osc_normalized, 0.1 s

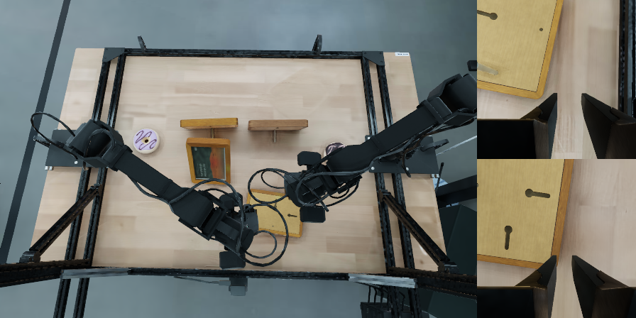R -137 -175 65, -1 21 -98, 100 0 -1, 13. L -261 -10 70, -13 -44 -89, -98 -6 17, 20. Camera -299 -6 884, 30 1 -95, 2 -100 -1

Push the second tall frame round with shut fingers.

[0.022, -0.002, -0.025, -0.016, -0.001, 0.004, 0.85, -0.008, -0.019, -0.027, 0.020, 0.008, -0.005, 0.70]
